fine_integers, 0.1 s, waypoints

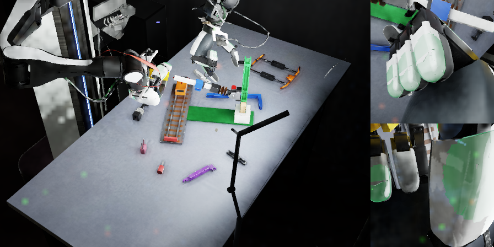R 324 15 181, 28 95 -16, 22 10 97, 45, tips 33 107 74, 35 38 80, 22 75 8, 38 73 -4, 53 71 -16. L 465 161 162, 60 23 -77, -56 -56 -60, 66, tips 23 -118 81, 24 -27 85, 19 -74 16, 36 -73 4, 52 -73 -7. Camera 999 -866 1044, -40 59 -70, 83 56 0
32441,1522,18066,5435,22809,19927,4477,3312,10655,7388,3452,3757,7979,2175,7505,827,3809,7264,-436,5334,7077,-1611,46511,16106,16186,-23282,10857,-6426,6635,2330,-11847,8131,2429,-2730,8450,1908,-7376,1602,3553,-7334,424,5177,-7321,-742

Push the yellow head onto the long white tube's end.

32927,2014,18006,5808,22811,20034,2774,3311,10675,7389,3451,3751,7980,2177,7505,830,3809,7264,-436,5333,7077,-1612,46459,16078,16206,-23265,10848,-6451,7186,2354,-11737,8130,2444,-2829,8440,1908,-7376,1602,3552,-7334,424,5177,-7321,-742
